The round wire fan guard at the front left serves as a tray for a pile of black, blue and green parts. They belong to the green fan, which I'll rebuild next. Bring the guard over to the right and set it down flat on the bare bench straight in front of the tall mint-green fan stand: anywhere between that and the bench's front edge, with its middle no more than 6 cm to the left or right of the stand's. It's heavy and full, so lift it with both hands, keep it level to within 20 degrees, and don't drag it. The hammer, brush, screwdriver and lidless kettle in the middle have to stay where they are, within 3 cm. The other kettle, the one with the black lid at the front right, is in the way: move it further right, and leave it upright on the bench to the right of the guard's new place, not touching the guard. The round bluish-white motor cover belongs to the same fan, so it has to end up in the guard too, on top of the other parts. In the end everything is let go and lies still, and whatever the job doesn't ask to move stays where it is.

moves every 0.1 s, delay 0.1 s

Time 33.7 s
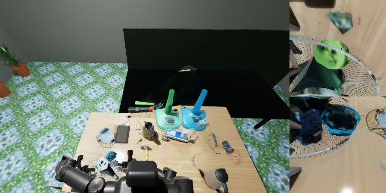C549 R438854331434573518575564515065e543776286 L372853316556582509581443513062e373731293

hold
R499500500500500500461 L501500501500500499464
R499500500500500500461 L501500501500500499464
R499499501501500500472 L501500500500500500475
R500500501501500500490 L501499500500500500492
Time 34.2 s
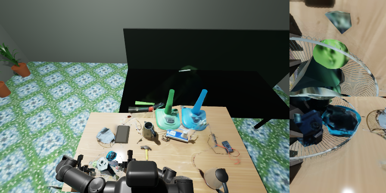C549 R438854331434573517575565515038e543776287 L372853316557582509581443513035e373731293

R500499501500500500489 L502497500500500500492
R499497500500500500489 L503496500500500500492
R498487500e508498508 L503489500
R497478499e512498509 L503484501
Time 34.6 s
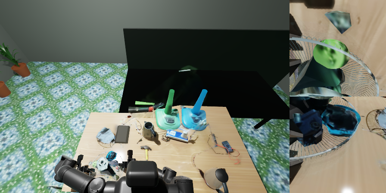C549 R439853331435574518576563514036e544776287 L372852315555583508582444513031e371728291

R494471500501499502491 L503479504501499498495
R490467500501499503492 L504477505
R489469500501499504494 L505479505
R490472500500499504494 L506482506
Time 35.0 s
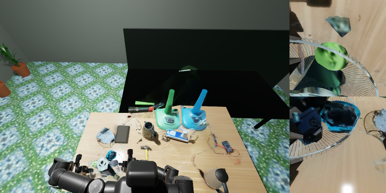C549 R440846331437575518577562515033e548776288 L371844315555583509582444513029e368722287

R490480499500499503494 L506489506
R490486499500499504504 L505494506
R490489498500499504500e500498505 L506497504
R490489498500499503500 L506498504
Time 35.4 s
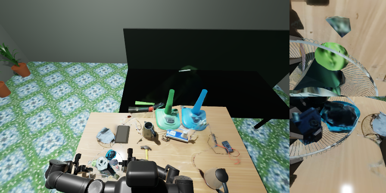C549 R440844331437575518577562515033e550775289 L371842316555583509582444513029e367720284

R490488498500499503500 L506498503
R490489498500499504500 L506498503
R490490497500499504500 L505498503
R490490497500499503500 L505498503
